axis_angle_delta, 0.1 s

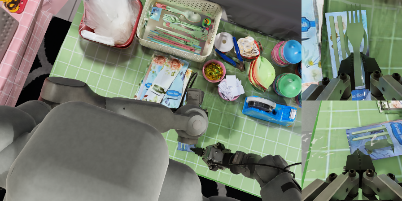R 174 -167 9, 0 74 -67, 100 0 0, 0. L 297 -129 21, 23 -5 -97, 19 -98 9, 9. Camera 65 -57 1495, 15 5 -99, 34 -94 0

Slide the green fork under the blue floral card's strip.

right position: 0.0 0.0 0.0
left position: -0.8 -0.1 0.0; rotation: 0.36 -0.79 -0.50 0.4; gripper: 0.0
